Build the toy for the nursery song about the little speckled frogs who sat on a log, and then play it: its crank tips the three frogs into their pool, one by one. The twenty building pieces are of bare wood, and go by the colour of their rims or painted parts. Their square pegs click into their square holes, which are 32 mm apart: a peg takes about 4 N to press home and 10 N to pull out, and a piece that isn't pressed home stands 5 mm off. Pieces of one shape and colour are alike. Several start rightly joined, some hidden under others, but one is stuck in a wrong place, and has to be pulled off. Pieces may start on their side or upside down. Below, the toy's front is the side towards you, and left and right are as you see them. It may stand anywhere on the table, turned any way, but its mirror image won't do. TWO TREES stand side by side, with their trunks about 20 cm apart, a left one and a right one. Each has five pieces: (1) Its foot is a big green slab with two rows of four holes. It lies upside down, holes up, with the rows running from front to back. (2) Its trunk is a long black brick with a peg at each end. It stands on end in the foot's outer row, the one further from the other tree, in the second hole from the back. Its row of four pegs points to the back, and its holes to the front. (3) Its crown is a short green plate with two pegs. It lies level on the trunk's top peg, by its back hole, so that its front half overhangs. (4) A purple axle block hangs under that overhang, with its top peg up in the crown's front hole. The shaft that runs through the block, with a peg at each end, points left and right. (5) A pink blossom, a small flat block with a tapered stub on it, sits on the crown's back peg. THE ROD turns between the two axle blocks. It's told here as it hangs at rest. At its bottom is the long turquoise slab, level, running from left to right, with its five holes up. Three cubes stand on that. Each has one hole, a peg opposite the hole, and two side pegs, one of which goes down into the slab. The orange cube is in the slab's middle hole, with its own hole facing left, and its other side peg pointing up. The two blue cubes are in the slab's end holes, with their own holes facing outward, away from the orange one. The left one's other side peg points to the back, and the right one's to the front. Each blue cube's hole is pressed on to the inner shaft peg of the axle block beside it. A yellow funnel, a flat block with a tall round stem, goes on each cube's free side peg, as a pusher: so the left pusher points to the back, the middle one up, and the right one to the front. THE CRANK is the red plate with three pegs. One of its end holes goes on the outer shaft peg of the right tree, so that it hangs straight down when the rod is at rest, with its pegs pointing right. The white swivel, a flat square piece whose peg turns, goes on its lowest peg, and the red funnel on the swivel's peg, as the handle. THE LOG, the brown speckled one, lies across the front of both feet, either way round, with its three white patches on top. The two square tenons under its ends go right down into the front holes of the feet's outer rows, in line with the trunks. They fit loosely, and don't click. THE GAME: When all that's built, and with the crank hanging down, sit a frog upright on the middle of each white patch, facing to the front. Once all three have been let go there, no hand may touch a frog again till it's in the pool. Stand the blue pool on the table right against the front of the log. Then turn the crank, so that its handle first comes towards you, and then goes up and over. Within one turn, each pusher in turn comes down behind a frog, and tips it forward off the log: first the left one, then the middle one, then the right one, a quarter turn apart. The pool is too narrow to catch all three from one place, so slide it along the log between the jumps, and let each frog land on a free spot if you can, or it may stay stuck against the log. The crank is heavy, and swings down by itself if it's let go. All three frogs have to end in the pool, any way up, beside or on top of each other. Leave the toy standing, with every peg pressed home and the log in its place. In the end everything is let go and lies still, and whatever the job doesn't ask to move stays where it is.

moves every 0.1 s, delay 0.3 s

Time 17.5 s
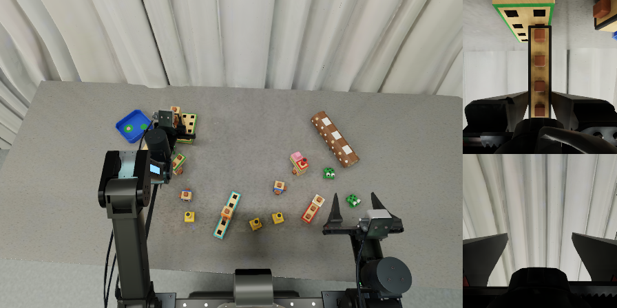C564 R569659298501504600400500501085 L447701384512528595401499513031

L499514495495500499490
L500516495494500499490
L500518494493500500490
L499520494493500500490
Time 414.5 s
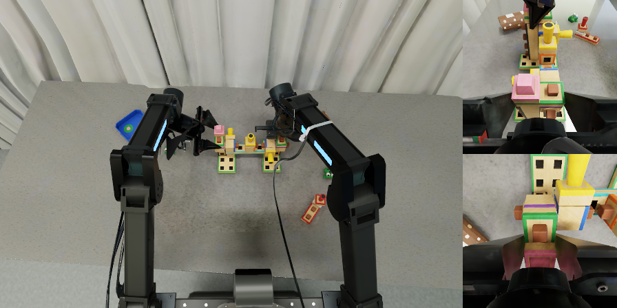C564 R535696360501597525400501501031 L487693357576564497497499400063

R494498500500499503490 L504497499
R495498500500499503490 L504497499500501498490
R497498501500499502490 L502498500
R499498500500499501490 L500499500500500499490
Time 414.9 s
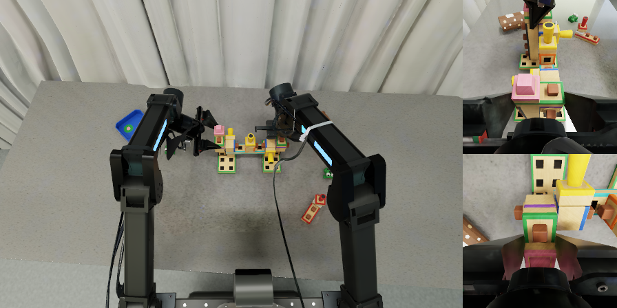C564 R535696359501597525400501501031 L487693357576564497497499400063

R502499500500499500490 L499500500500499500490
R502499500 L499500500
R503499500500500499490 L498501501
R505499500 L497501501
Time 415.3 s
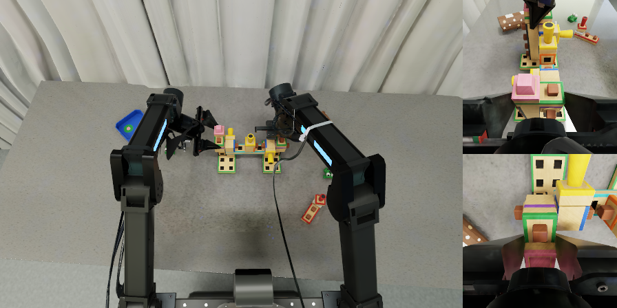C564 R535696359501597525400501501031 L487693357577564497497499400063

R504499500 L498501501
R504499500
R504499500 L498501500
R504499500
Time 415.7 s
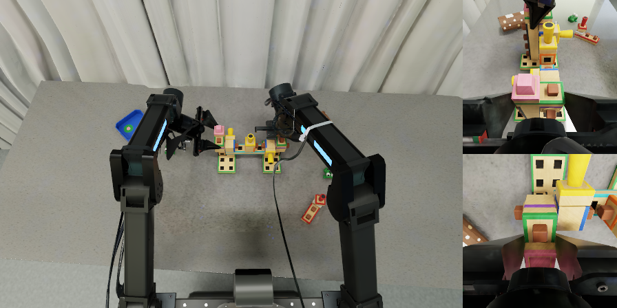C564 R535696359501597525400501501031 L487693357577564497497499400063

R504499500
R504499500
R504499500
R503499500
R504499500
R503499500
